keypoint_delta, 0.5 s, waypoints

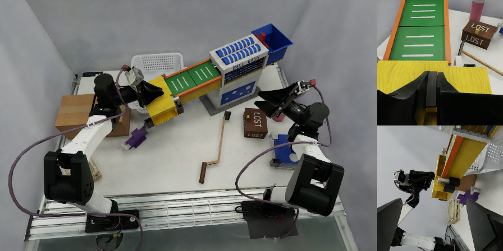R 257 650 499, -70 -8 71, 12 96 24, 83. L -117 652 538, 91 3 42, 42 4 -91, 12. Camera 932, -1 86 51, 100 1 0

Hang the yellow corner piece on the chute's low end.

R500500500499496499500505501 L501537504494498511504500489
